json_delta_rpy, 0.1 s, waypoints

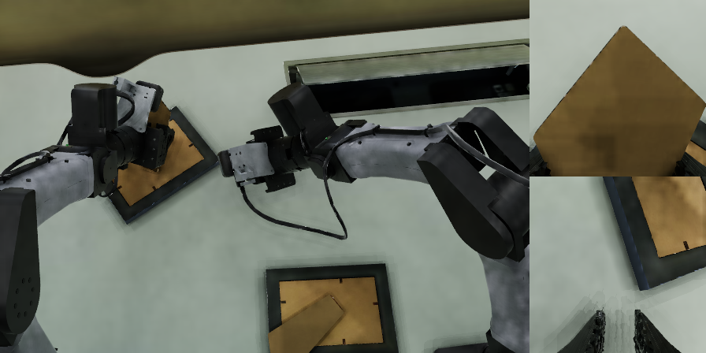R 370 44 24, 22 69 -69, 89 15 44, 21. L 442 179 51, 59 -38 -71, -45 -89 10, 52. Camera -44 51 855, 43 -5 -90, -12 -99 0

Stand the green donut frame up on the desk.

{"right": {"position": {"x": 11.7, "y": 16.9, "z": 56.5}, "rotation": {"roll": 3.8, "pitch": -4.2, "yaw": 0.4}, "grip": 0.23}, "left": {"position": {"x": -0.4, "y": -0.1, "z": -0.4}, "rotation": {"roll": 0.0, "pitch": -0.5, "yaw": -0.1}, "grip": 0.44}}
